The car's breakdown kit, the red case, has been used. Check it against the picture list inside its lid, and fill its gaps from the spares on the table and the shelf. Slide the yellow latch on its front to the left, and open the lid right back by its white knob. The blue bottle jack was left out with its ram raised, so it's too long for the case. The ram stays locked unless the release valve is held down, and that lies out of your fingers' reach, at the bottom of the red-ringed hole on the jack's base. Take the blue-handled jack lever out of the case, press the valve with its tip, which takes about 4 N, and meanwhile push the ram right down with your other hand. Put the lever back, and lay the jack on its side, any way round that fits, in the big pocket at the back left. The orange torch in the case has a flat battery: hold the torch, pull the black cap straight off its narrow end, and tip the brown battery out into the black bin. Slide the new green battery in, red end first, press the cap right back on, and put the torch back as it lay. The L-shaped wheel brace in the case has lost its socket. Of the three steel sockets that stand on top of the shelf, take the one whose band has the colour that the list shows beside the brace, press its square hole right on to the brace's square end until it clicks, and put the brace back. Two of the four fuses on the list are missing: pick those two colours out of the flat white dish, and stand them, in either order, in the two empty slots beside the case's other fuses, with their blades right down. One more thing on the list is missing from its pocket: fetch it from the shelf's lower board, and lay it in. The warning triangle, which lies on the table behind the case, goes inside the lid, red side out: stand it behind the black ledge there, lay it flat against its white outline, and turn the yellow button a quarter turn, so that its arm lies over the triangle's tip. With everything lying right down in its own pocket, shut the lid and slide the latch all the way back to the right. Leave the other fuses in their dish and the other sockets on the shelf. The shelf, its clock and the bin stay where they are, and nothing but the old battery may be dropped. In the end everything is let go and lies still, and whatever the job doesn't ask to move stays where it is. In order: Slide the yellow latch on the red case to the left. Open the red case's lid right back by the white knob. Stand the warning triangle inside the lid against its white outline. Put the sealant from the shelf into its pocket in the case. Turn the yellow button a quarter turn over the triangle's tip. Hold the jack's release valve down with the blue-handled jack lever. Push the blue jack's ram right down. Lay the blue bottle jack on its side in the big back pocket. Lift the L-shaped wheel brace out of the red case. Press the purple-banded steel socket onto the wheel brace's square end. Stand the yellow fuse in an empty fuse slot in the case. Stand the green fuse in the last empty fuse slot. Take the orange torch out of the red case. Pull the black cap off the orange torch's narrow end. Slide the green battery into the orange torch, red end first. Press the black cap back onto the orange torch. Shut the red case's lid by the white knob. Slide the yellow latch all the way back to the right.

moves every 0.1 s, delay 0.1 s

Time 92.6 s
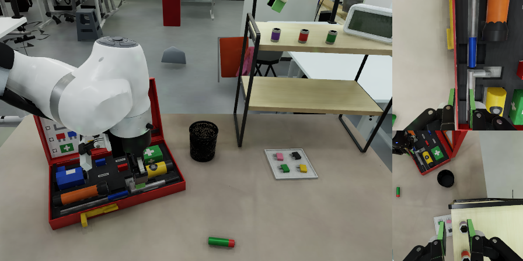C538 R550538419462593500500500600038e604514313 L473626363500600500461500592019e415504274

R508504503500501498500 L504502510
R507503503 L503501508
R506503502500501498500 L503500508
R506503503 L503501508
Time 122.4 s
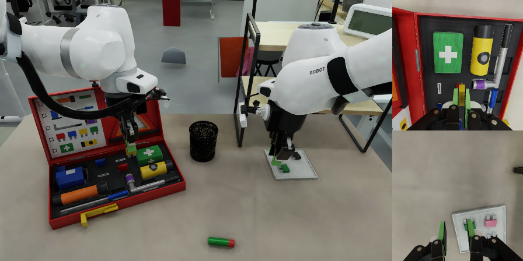C538 R561626385498600500500500600036e607505290 L461622387505599488545488412008e417509293

R509505508500495499500 L489505510506503502492
R514508510500495498500 L485507510507504502492
R508505508 L491505504504502501492
R504503505 L494503504
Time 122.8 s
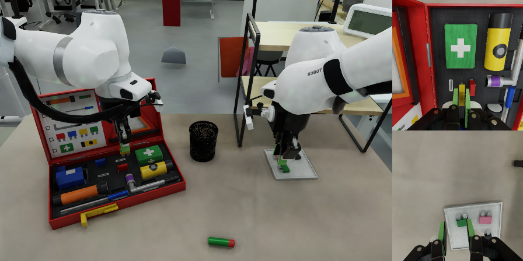C538 R565628388500600500494500600036e606506292 L456624390501600496541495409008e416508292

R505503505 L495502506502501501492
R507504506500499500500 L493503507
R505504506 L494504505
R504503505500498500500 L495504504501501500492
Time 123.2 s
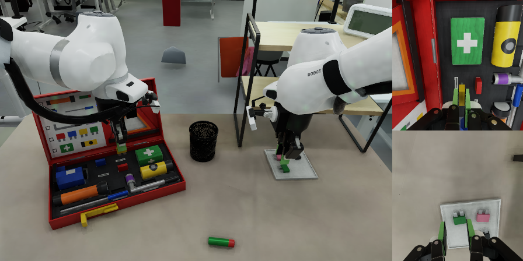C538 R568629390500600500493500600036e605506293 L454625391500600498540498409008e416508292

R505504505 L495504506502501500492
R506504505 L495503505
R502502504 L497502503
R500501502 L499501502
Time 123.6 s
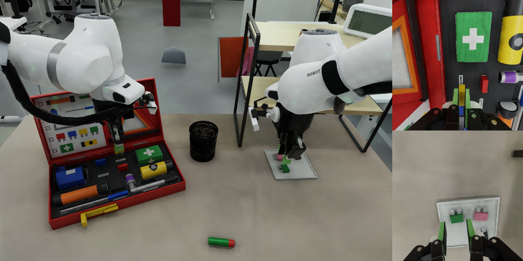C538 R570630391500600500492500600036e604506294 L451626392500600499540499408008e416508292

hold
hold
hold
hold
